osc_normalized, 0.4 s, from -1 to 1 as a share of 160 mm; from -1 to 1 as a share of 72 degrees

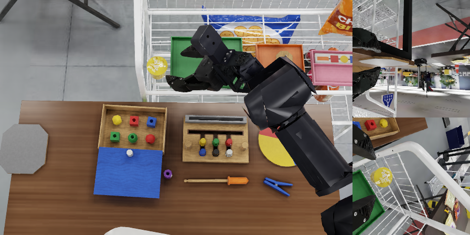R 587 -13 128, 40 64 -66, 85 -52 0, 71. L 322 450 31, 88 -45 -17, 15 -8 98, 31. Camera 148 -12 1070, 31 0 -95, -2 -100 0

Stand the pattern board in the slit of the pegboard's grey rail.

[0.000, 0.000, 0.000, 0.000, 0.000, 0.000, -0.54, 0.246, -0.121, -0.053, 0.000, 0.000, 0.000, 0.36]
